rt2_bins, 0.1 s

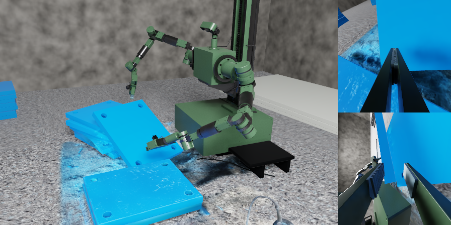R 468 -380 316, 27 83 -49, 6 -52 -85, 35. L 525 236 174, 47 -69 -55, -87 -46 -18, 0. Camera 938 1742 965, -32 -88 -34, -94 34 0

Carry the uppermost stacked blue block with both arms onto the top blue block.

0 124 127 128 128 128 126 149 129 128 129 132 122 124 255
